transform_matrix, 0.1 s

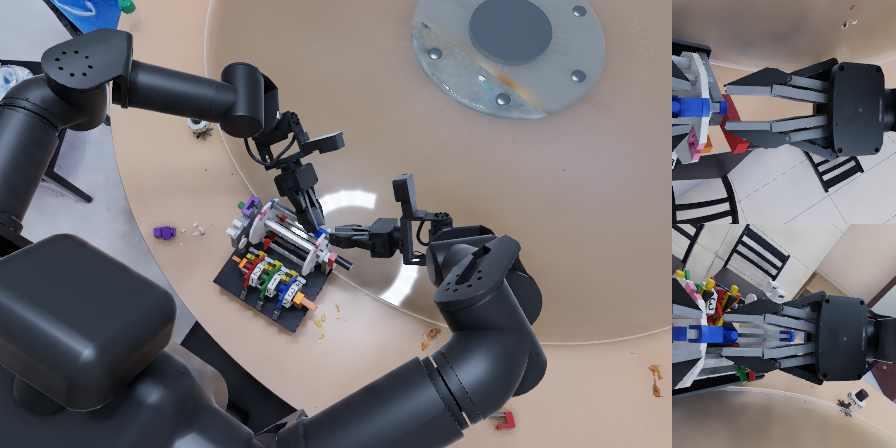R 370 -103 182, -36 86 -37, 72 0 -70, 24. L 367 -42 179, -50 -72 -49, -71 1 71, 26. Camera 162 -221 1010, 26 16 -95, 52 -85 0
right matrix: 0.598 0.717 -0.358 0.370 0.515 -0.001 0.857 -0.103 0.614 -0.697 -0.370 0.182; gripper: 0.024
left matrix: 0.502 -0.709 -0.496 0.367 -0.697 0.008 -0.717 -0.042 0.512 0.705 -0.490 0.179; gripper: 0.026

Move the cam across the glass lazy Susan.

right matrix: 0.599 0.719 -0.353 0.377 0.513 -0.006 0.858 -0.121 0.615 -0.695 -0.372 0.190; gripper: 0.027
left matrix: 0.502 -0.708 -0.496 0.367 -0.697 0.009 -0.717 -0.042 0.512 0.706 -0.489 0.179
